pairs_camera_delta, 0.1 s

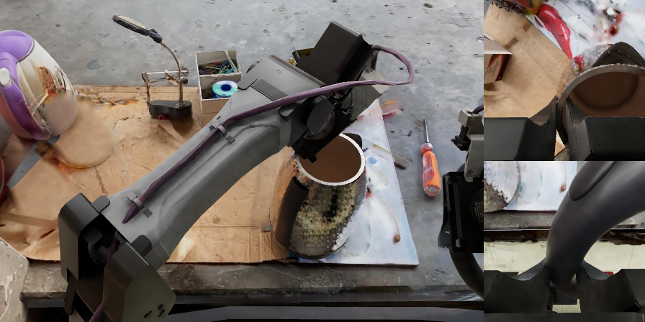R 301 109 553, 0 15 99, 100 0 0, 28. L 106 -30 640, 32 4 95, 62 75 -24, 9. Camera 705, -1 -58 -81

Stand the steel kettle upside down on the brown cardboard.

R: rotation rx=+0.0 ry=+0.1 rz=+0.1 grip=-10 | L: position x=-12 y=-21 z=-31 rotation rx=+2.6 ry=+1.6 rz=-0.6 grip=-9
